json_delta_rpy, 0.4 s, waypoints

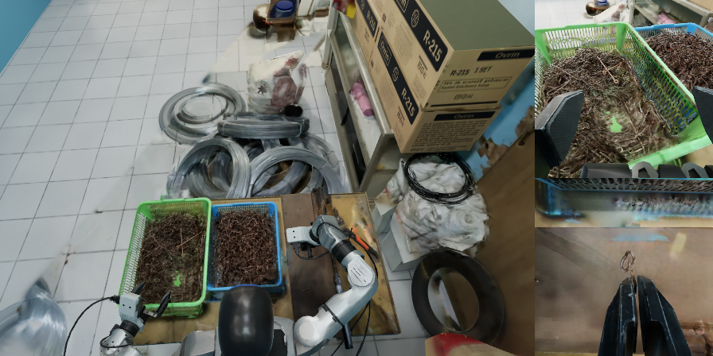R 294 -163 60, -2 34 -94, 100 2 -1, 2. L 163 286 151, 89 -36 -28, -35 -93 6, 82. Camera -99 -47 1057, 57 -1 -82, -6 -100 -3

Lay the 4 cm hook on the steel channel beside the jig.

{"right": {"position": {"x": -1.2, "y": -8.9, "z": -45.0}, "rotation": {"roll": 0.0, "pitch": 0.1, "yaw": -3.1}, "grip": 0.00}, "left": {"position": {"x": 0.0, "y": 0.0, "z": 0.1}}}
